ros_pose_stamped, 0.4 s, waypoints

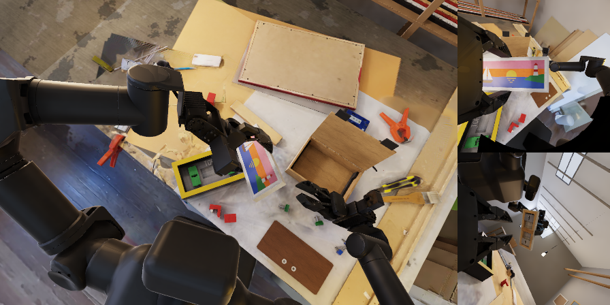R 337 -209 225, -1 92 40, 89 20 -42, 35. L 350 -56 311, 0 -67 -74, -67 55 -50, 88. Camera 158 -38 957, 27 9 -96, 36 -93 1
right_pose: {position: {x: 0.3375, y: -0.2088, z: 0.2252}, orientation: {x: -0.465, y: -0.287, z: -0.430, w: 0.718}}
right_gripper: {position: 0.0354}
left_pose: {position: {x: 0.3502, y: -0.0559, z: 0.3106}, orientation: {x: 0.337, y: -0.871, z: 0.334, w: 0.127}}
left_gripper: {position: 0.0880}

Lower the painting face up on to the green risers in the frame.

right_pose: {position: {x: 0.3377, y: -0.2089, z: 0.2251}, orientation: {x: -0.466, y: -0.288, z: -0.431, w: 0.717}}
right_gripper: {position: 0.0359}
left_pose: {position: {x: 0.4000, y: -0.0700, z: 0.2913}, orientation: {x: 0.504, y: -0.769, z: 0.362, w: 0.156}}
left_gripper: {position: 0.0466}
